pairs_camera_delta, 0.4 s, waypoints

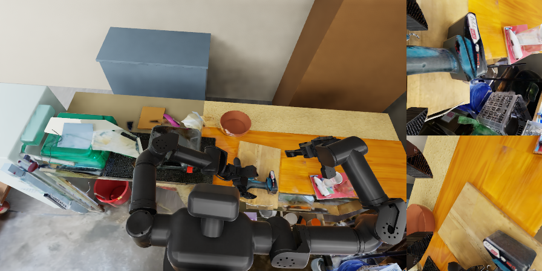R 439 68 1144, -24 7 97, -90 36 -25, 78. L 284 271 1235, 75 45 49, -19 85 -48, 105. Camera 1239, 2 -52 -85

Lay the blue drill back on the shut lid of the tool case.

R: position x=+0 y=+0 z=+0 grip=+1 | L: position x=+0 y=+0 z=+2 rotation rx=+0.0 ry=-0.5 rz=-0.1 grip=-62
